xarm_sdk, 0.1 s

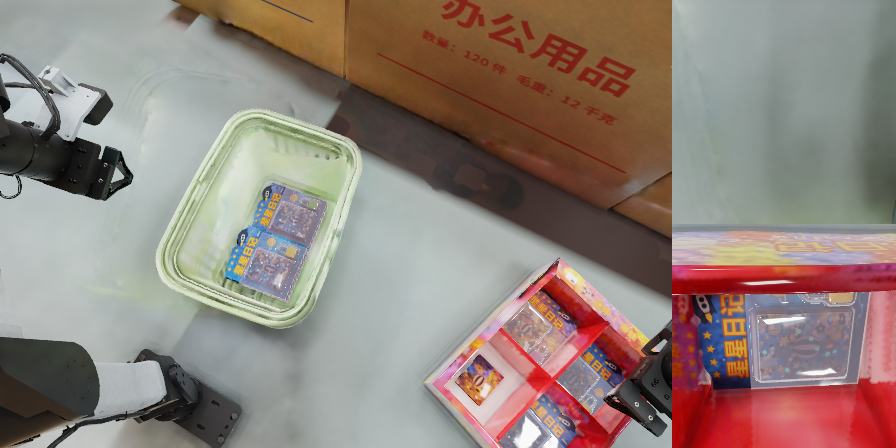R 355 -376 134, -6 3 -100, -94 33 7, 97. L 229 421 237, 32 5 -94, 18 -98 1, 82. Camera 147 -5 783, 30 16 -94, 48 -87 0
right.set_servo_cartesian([354.7, -376.5, 134.3, 176.0, 0.6, -109.6])
right.set_gripper_position(842)
left.set_servo_cartesian([228.8, 421.4, 237.2, 179.3, -19.1, 10.3])
left.set_gripper_position(710)

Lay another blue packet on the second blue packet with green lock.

right.set_servo_cartesian([353.4, -376.2, 156.8, 175.3, 1.5, -109.5])
right.set_gripper_position(850)
left.set_servo_cartesian([229.0, 421.7, 237.1, 179.3, -19.1, 10.4])
left.set_gripper_position(715)
